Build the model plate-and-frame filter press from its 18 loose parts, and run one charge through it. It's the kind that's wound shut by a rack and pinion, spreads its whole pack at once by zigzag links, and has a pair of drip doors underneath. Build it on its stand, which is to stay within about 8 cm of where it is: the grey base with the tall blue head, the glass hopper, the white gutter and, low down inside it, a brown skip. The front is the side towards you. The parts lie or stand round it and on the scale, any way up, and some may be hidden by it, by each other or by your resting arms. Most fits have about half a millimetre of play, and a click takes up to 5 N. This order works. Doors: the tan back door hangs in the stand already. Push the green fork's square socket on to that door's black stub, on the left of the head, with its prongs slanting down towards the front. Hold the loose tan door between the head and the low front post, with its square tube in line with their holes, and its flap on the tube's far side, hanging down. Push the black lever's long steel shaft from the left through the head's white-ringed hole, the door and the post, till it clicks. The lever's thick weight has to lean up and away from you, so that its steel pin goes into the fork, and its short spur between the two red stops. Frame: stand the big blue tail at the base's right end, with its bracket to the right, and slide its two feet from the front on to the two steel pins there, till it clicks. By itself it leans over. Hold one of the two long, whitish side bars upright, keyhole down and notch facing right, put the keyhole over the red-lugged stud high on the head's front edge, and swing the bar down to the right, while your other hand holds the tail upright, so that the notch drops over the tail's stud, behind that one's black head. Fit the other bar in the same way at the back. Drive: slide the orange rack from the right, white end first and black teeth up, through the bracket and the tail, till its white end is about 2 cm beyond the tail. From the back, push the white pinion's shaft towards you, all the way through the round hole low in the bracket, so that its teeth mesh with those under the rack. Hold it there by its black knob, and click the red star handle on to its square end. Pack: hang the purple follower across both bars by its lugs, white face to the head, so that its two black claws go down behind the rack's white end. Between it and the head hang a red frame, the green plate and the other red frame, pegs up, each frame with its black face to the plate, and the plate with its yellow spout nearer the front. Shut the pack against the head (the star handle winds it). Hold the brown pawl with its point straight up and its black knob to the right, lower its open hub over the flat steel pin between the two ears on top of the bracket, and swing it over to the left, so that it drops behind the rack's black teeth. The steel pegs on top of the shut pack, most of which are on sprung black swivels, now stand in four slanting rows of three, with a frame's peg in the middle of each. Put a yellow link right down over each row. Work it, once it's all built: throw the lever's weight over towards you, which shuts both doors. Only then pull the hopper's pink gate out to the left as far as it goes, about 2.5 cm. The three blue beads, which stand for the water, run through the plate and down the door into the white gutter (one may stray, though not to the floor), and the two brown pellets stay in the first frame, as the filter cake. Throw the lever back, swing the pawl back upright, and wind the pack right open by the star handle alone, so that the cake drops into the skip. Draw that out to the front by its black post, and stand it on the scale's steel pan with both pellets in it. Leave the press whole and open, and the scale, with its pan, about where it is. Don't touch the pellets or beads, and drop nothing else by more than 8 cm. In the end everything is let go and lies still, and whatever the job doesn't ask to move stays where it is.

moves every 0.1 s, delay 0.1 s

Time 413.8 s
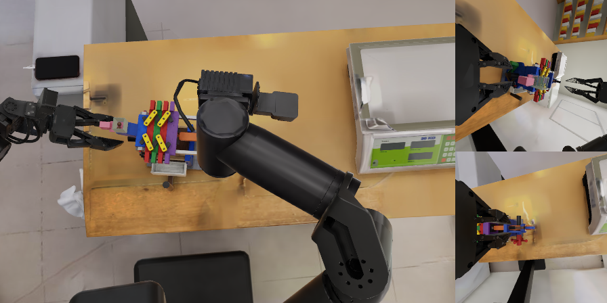C578 R499716310495600500493500400024e549642248 L435747314586550494502485401037e345695241

L520511496
L515509496
L507501494502501500489
L502494489504503499489
L498491487506504499491
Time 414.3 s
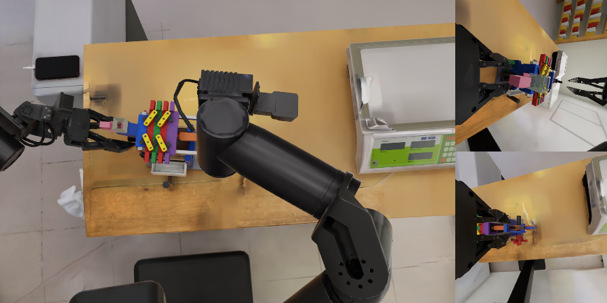C578 R499716310495600500493500400024e549642248 L442749313586550494501487401033e346697243

L497492487506503500500
L498494485506504500500
L498495484506504500500
L497497484506504500500
L497499484506503500500
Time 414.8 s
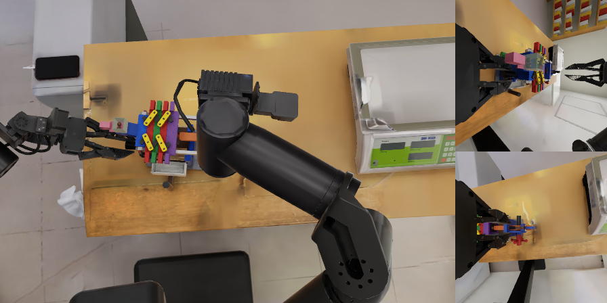C578 R499716310495600500493500400024e549642248 L441746306586550494494498400027e342696238

L497502485506503500500
L497504484506504499500e492508487
L497507485505503499500e494509489
L498507487504503500500
L498506490503502500500
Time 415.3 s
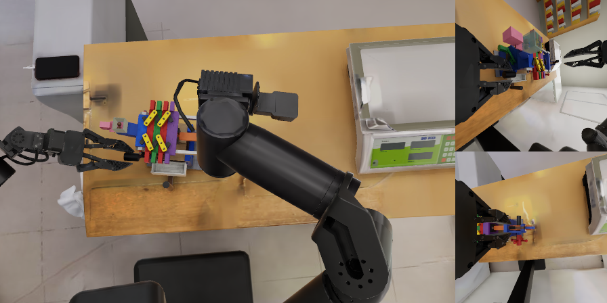C578 R499716310495600500493500400024e549642248 L441747299586550494489508401027e338698232

L499503494
L498505495502501500500
L499505495503502500500
L499507494502502500500
L499507494502501500500
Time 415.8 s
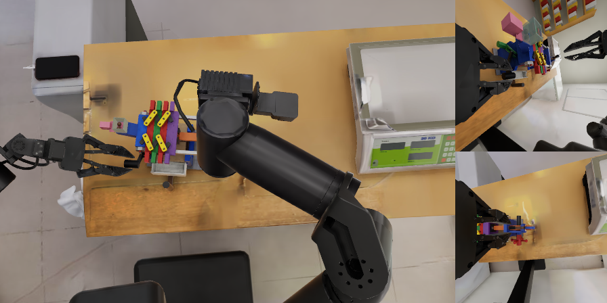C578 R499716310495600500493500400024e549642248 L441749296586550494486513402027e337699230

L498505496
L498502498
hold
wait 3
L490496500
L481490501
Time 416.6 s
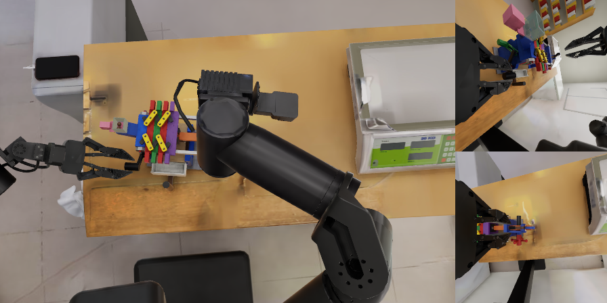C578 R499716310495600500493500400024e549642248 L440750295586550494485514402027e337699229

L473483505
L470478508500499499500
L469470516498498497500
L468465523496497495500
L472461530496496494500
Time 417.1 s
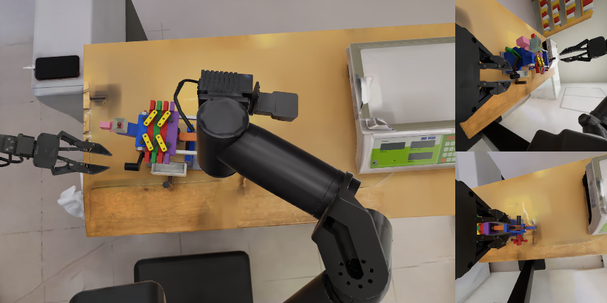C578 R499716310495600500493500400024e549642248 L426740298588547493486511402027e335696226

L476461533495497494500
L485460535494497494500
L491460538494497493500e515501525
L502475524497498495500e512504518
L510493509498499497500
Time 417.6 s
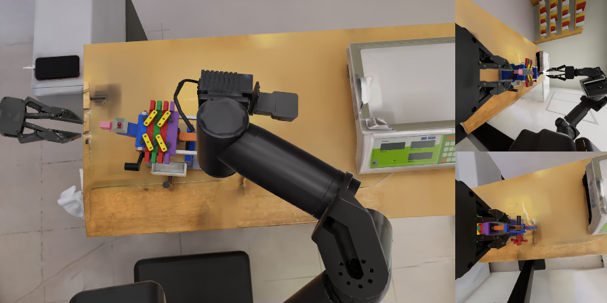C578 R499716310495600500493500400024e549642248 L417722314593537494492502400027e339695233

L511503500
L510501501
L510500501
L509500501499500499500
L509500500
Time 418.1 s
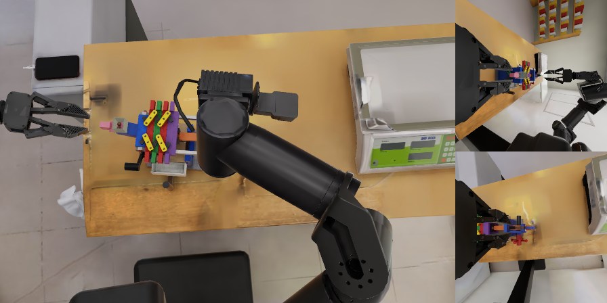C578 R499716310495600500493500400024e549642248 L421722315593535494493501400027e340696235

L506501500
L503500499
hold
hold
L512504499
L521507498
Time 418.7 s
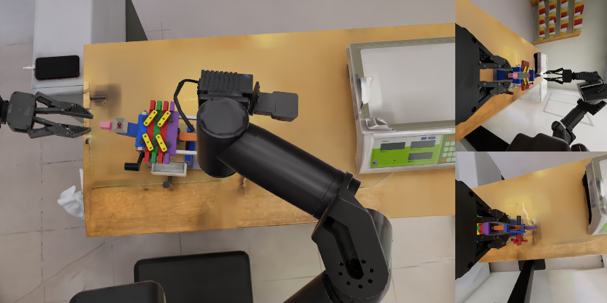C578 R499716310495600500493500400024e549642248 L423722316594535494494501400027e341696236

L518507497
L512505498
L511505499
L509504498499500499474
L504502498499500500474
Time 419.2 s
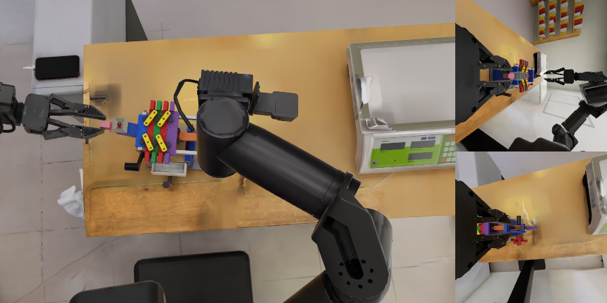C578 R499716310495600500493500400024e549642248 L430724315594534494494500400023e342697237

L501501499500500500482
L500501500500500500487
L500501500500500500487
L500501500500500500487
L495501500
L491501501
L491501501
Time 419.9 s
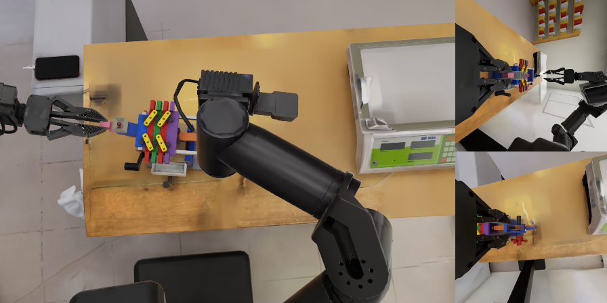C578 R499716310495600500493500400024e549642248 L429724315594534494493500400014e342697237

L492501501
L491500501
L490501501
L493501501
L493501500
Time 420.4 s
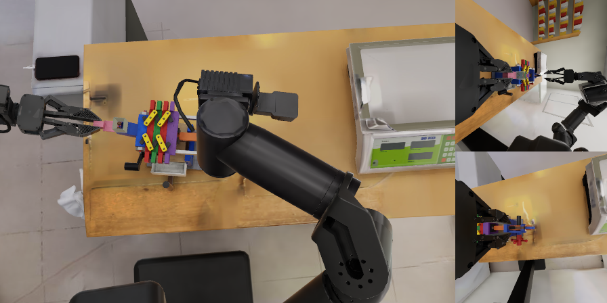C578 R499716310495600500493500400024e549642248 L426724315594534494493500400014e341697237

L491501501
L491501501
L495501500
L497501500
L497501500
